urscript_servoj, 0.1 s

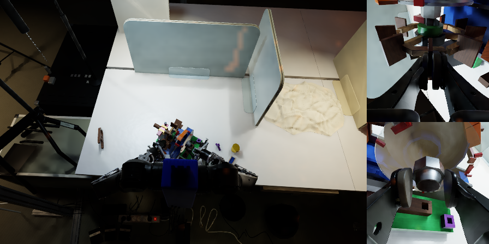R joints 16 34 -61 70 2 -3 30, 291 -39 117, 58 79 -21, 78 -45 44, 38. L joints -2 -42 49 105 54 -8 18, 281 100 160, 78 -43 -45, -39 23 -89, 5. Camera -200 -13 1278, 48 1 -88, 4 -100 1
servoj([0.2789, 0.5933, -1.0638, 1.2263, 0.0355, -0.0473, 0.5155]) # right
rq_move(138) # right
servoj([-0.0424, -0.7322, 0.8633, 1.8334, 0.9467, -0.1453, 0.3125]) # left
rq_move(240) # left

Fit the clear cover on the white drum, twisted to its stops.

servoj([0.2871, 0.5833, -1.0665, 1.2247, 0.0322, -0.0449, 0.5085]) # right
rq_move(185) # right
rq_move(255) # left
